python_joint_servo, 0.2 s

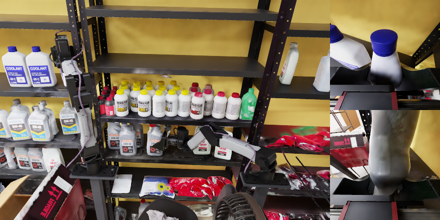R joints 44 187 130 55 -37 2, 412 145 88, 14 99 -2, 99 -15 -4, 58. L joints 33 89 93 -7 5 0, 425 656 621, 88 46 -5, 47 -88 1, 58. Camera -806 45 986, 88 3 -47, 4 -100 2
right.servo_j([0.770, 3.255, 2.274, 0.963, -0.654, 0.031])
right.gripper.move(0.058)
left.servo_j([0.569, 1.549, 1.620, -0.118, 0.086, -0.006])
left.gripper.move(0.058)

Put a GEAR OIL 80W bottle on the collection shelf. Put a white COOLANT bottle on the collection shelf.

right.servo_j([0.771, 3.247, 2.285, 1.013, -0.654, 0.028])
right.gripper.move(0.018)
left.servo_j([0.571, 1.534, 1.618, -0.041, 0.087, -0.002])
left.gripper.move(0.018)
